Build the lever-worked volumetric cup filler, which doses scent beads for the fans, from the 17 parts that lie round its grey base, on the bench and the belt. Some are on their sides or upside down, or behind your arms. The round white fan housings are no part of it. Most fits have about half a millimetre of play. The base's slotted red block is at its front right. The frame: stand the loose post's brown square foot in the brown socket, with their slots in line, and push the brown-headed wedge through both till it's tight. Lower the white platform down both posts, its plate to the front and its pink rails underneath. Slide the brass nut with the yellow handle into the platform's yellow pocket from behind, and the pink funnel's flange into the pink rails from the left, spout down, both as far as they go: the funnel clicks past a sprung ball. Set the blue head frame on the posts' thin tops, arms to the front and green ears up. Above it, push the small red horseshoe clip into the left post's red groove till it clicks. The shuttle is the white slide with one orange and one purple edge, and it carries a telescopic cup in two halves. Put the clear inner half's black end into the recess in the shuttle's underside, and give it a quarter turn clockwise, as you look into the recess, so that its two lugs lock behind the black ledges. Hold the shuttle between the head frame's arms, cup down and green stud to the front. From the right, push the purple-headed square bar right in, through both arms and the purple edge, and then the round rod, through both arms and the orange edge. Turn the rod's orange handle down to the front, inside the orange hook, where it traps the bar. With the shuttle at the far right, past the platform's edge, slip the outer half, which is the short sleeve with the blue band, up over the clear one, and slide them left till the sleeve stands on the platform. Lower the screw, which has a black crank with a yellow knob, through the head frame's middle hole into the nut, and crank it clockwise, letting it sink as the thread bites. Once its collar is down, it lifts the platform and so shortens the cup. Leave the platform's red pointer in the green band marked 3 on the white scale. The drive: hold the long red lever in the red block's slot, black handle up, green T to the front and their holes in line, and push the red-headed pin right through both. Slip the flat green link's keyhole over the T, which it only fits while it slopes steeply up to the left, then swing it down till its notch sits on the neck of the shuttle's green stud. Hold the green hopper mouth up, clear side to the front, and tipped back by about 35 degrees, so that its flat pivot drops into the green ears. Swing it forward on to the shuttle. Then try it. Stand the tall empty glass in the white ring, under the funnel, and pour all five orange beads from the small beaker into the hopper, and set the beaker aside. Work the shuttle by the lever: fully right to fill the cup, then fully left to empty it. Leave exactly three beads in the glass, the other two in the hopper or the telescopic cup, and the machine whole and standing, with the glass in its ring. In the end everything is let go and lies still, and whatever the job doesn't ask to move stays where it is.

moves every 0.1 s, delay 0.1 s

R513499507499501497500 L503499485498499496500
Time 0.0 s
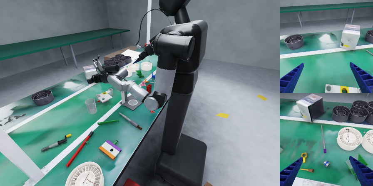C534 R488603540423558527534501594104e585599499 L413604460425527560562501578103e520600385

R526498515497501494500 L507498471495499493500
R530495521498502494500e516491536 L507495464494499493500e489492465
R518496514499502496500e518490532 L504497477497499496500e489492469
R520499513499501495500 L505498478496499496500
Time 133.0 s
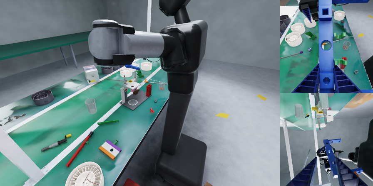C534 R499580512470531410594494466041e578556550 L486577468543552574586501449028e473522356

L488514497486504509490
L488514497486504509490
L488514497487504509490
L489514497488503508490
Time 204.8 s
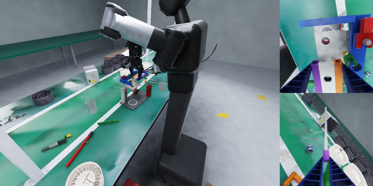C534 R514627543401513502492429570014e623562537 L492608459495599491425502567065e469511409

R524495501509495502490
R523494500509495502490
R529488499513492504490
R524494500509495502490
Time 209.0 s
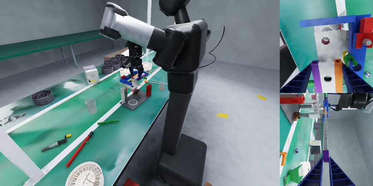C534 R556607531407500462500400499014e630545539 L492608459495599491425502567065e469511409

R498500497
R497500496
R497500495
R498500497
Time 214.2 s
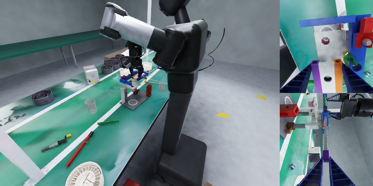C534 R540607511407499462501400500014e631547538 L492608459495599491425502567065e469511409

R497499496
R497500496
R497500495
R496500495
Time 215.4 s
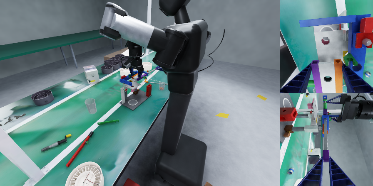C534 R536607506407499462501400500014e631549537 L492608459495599491425502567065e469511409

R497500496
R497499496
R497499495
R496500494
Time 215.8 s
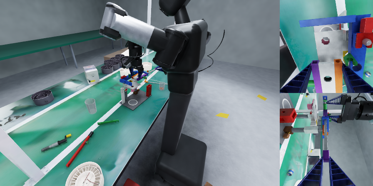C534 R535607505407499462501400500014e631550537 L492608459495599491425502567065e469511409

R497500496
R497499496
R496499495
R496500494499501500490
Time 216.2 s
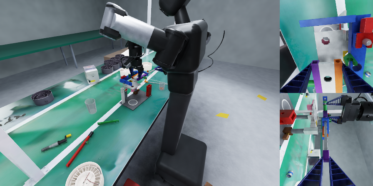C534 R534607503407499462501400500014e631550536 L492608459495599491425502567065e469511409

R497500496
R497499496
R496499495500499500490
R496500494
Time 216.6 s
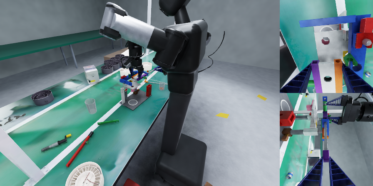C534 R533607502407499463501400500014e631551536 L492608459495599491425502567065e469511409

R497500495
R500500500 L501500502
R500500500 L501500502
hold
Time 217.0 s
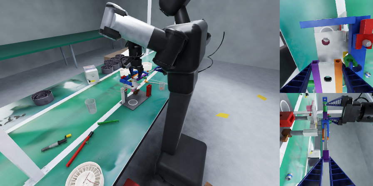C534 R532607501407499462501400500014e631552536 L492608459495599491425502566065e469511409

hold
hold
L501500501
L501499500
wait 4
R499500498
R497500496
R496500494
R497500496499502501490
R497500496 L500500501500499500490
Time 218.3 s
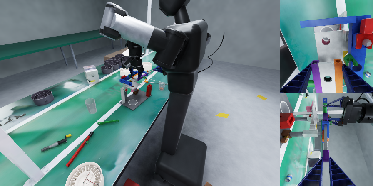C534 R531607500407499462501400500014e631552536 L492608459495599491425502566065e469511409

R497500496
R497499496499499500490 L500501499499501501490
R498499497 L499501499499502501490
R497499497
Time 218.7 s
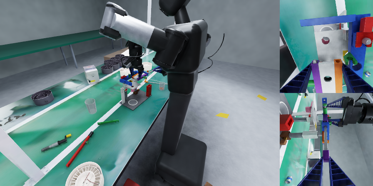C534 R530607498407498462501400501014e631554535 L492608459494599491426502567065e469511409

R496499496501501500490 L500500499500498499490
R495499494 L499500499501495498490
R498499496499501501490 L498500499500496499490
R498500497 L498501499500501499490
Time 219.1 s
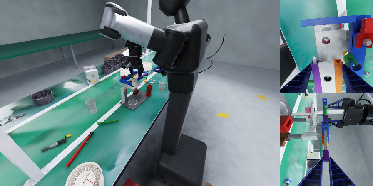C534 R529607496407498463502400500014e631555534 L492608459496600491424503565065e469511408

R497500495499498500490 L498501500501505499490
R496500495 L499501499500504500490
R497499497501500500490 L501500500499501501490e503496505
R497499496501502500490 L501500499499497500490
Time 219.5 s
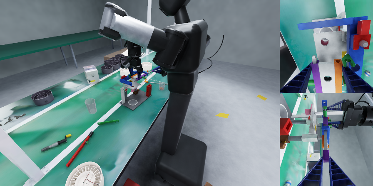C534 R528607495408498462502400501014e630556534 L491608459495600491427502568065e468511407

R497498495499503501490 L499500499500493500490
R498499495498501501490 L497501498500496500490
R498499497498498500490 L497500499501502500490
R496500497500498499490 L498500499501506500490
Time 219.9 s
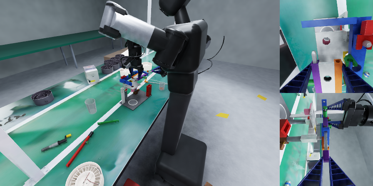C534 R527607493407498463502400502014e631557533 L492608459496600492424503565065e469510408

R495501497503501498490 L499501499500504500490
R495500496501503499490 L501502498499498500490
R500500500500500500490 L500500500500500500490
R500500500500500500490 L500500500500500500490
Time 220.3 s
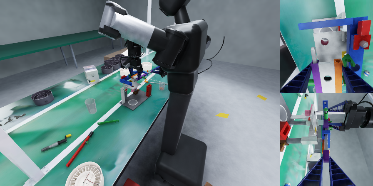C534 R525606491407499463501400500014e631558533 L491608459496600493426502567064e469510407

hold
L499501498
L499501498
L499501498
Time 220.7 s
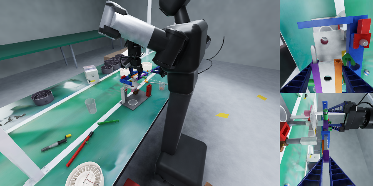C534 R525606491407499463501400500014e631558533 L491607459496600493426502567064e469510407

L499501498
L499501499
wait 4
R499500498
R497500496
R496500495
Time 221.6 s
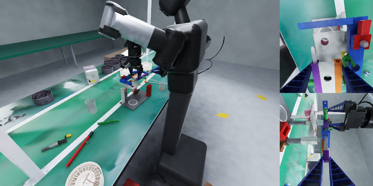C534 R525607491407499463501400500014e631558532 L491608459496600493426502567064e469510407

R497500496
R498499496
R497499494
R496499493
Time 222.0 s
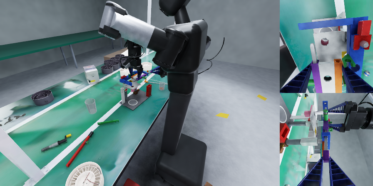C534 R524607490407500464501400500014e631559532 L491608459496600493426502567064e469510407

R497499495 L500500500501500499490
R497499496
R497499495500501500490
R496499494 L500499500500501500490
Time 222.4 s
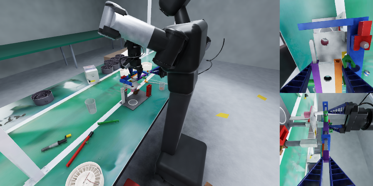C534 R522606488407500464501400500014e631560531 L491608459496600493426502567064e468510406

R498499495
R498499496 L500500500499501501490
R497499495
R496499494
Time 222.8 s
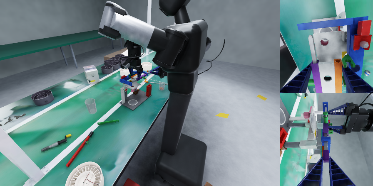C534 R521607486406500465500400500014e631562530 L491608459496600493426502568064e469510407

R497499495 L500499500500500499490
R498499496501500500490
R497499495501501500490 L500499500500499500490
R497500495
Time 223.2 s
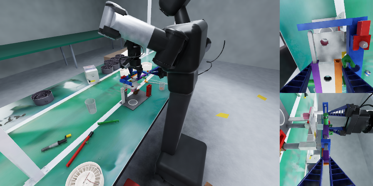C534 R520606485406500465500400499014e632563529 L491608459496600492426502568064e469510407

R497500495499501500490
R500500500 L500500500
R500500500
hold
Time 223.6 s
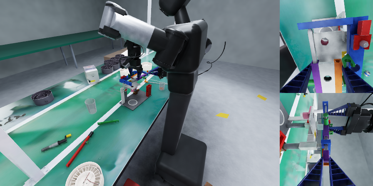C534 R520607485406500467500400500014e632564527 L491608459496600492426502567064e469510407

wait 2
R501500501
R503500503
R503500502
hold
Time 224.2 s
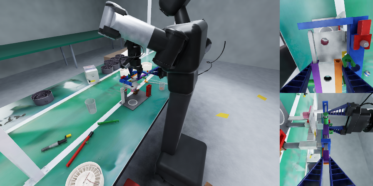C534 R520606485406500467500400500014e632563528 L491608459496600492426502567064e469510407

hold
hold
L501500499501499500490
L502501498501497501490
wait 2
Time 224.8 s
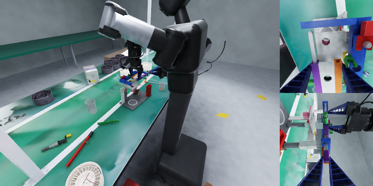C534 R520606485406500466500400500014e632563528 L491608458496600493424501566064e469510406

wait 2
R499500498
R497500497
R496500495 L499500501501501500490
R496500494 L500500500501502499490
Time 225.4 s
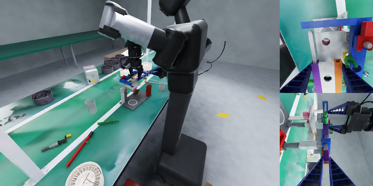C534 R520606485406500467500400500014e632564527 L492608458496600494425501566064e468510406

R496499495
R497499495500502500490 L500500500500498500490
R496499495500503501490 L501500500499496501490
R496499496
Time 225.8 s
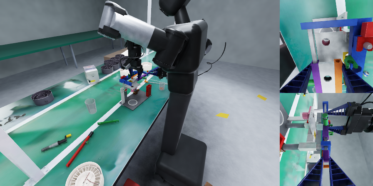C534 R519606483405500468500400499014e632565526 L491608458496600493424501565064e468510406

R496499495 L500499500500503499490
R496499495500499500490 L500499500501504499490
R497499494501500499490 L500499500500499500490
R498497494501503500490 L501500501499495501490
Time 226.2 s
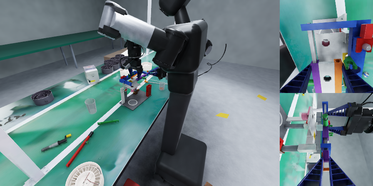C534 R517606482405500469500400499014e633567524 L491608457495600493424501565064e468509406

R500497496 L501500501500496501490
R500498497
R499498498
R499498498
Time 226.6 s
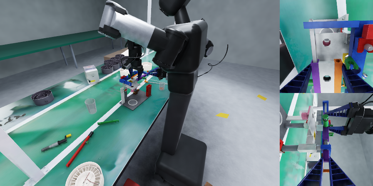C534 R517606481404500472500400499014e634568521 L491608457495600492422501563064e469509407

R499498498
R499498498
R499498498
R499498498
R499498498499499500514
R499498498499499500510
R499498498500499501507
R499498499
hold
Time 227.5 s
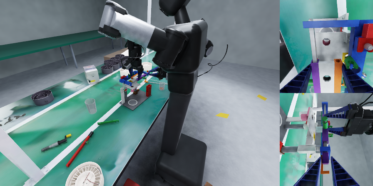C534 R517606480404500471500400500023e634567522 L491608458495600493422500562064e469509407

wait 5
R508500503
R516500507
R513502505
R509502505500497499500
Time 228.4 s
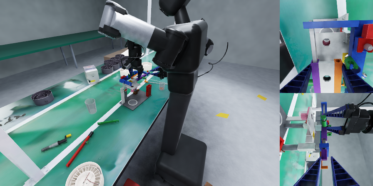C534 R521605482404499471501400499023e634565524 L491608458495600493422500562064e469509407

R509501507499495499500
R505501506500497500500
R500501504500496500484
R497501505499494500484
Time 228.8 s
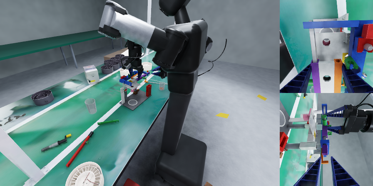C534 R523606484406499466500400501019e633561528 L491608458495600493422500562064e469509407

R497500505500496500493
R496501502500498500494
R495501501500498500495
R494501501500497500500
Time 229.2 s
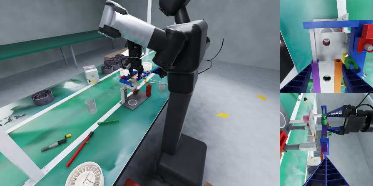C534 R522606485408499461501400502000e630561532 L491608458495600493422500562064e469509407

R495500501500497500500
R495501501500497500500
R497501500
hold
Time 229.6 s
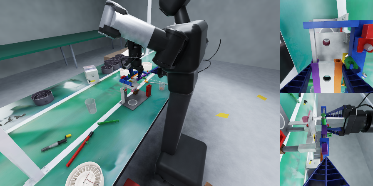C534 R520606486410498457501400502000e627561534 L491608458495600493422500562064e469509407

hold
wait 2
R498500498
R497500496
R497499497
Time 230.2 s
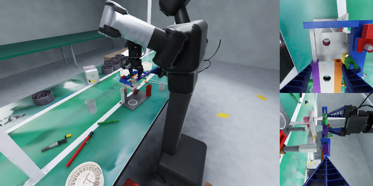C534 R519606485410499457500400501000e627561534 L491608458495600493422500562064e469509407

R497499497
R496499496
R497499497
R497499497
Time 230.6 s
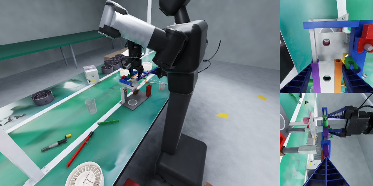C534 R518606484410499457500400502000e627562534 L491608458495600493422500562064e469509407

R496499496
R500500500
R500500500
hold
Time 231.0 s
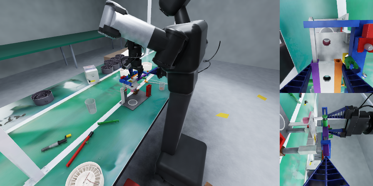C534 R518606484410499457500400502000e627563533 L491608458495600493422500562064e469509407

hold
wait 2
R506501506501501498500
R513502513503501496500
R513504517504502493500
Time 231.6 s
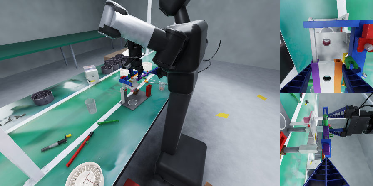C534 R521607486410502457497400500000e628559534 L491608458495600493422500562064e469509407

R509505517505503492500
R505506517506503489518
R502507518506503487518
R500506517507504486524
